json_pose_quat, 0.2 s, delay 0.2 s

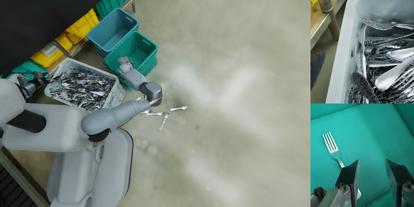R 624 -228 229, 64 3 -77, 41 -86 31, 30. L 415 339 374, 78 -20 -60, -24 -97 1, 101. Camera -36 -482 1365, 25 1 -97, 5 -100 0
{"right": {"position": [0.624, -0.228, 0.229], "rotation": [0.078, 0.906, 0.253, 0.330], "gripper": 0.030}, "left": {"position": [0.415, 0.339, 0.374], "rotation": [0.060, 0.888, -0.107, 0.444], "gripper": 0.101}}

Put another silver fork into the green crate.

{"right": {"position": [0.553, -0.261, 0.297], "rotation": [0.063, 0.924, 0.037, 0.375]}}
